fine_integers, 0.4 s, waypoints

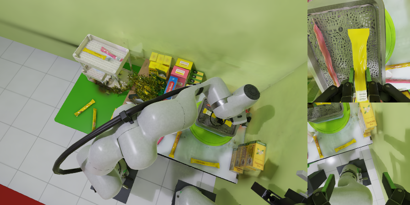R 149 -369 506, 25 -7 -97, -26 -96 0, 91. L 473 -236 226, -1 1 -100, -98 18 1, 23. Camera 107 26 1134, 33 12 -93, 34 -94 0
14918,-36874,50642,30511,-4085,4056,9080,47303,-23584,22584,20049,-24138,-174,2348

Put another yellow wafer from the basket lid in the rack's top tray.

14929,-36858,50646,30515,-4087,4036,9080,49238,-7524,25234,20056,-23873,-376,2285
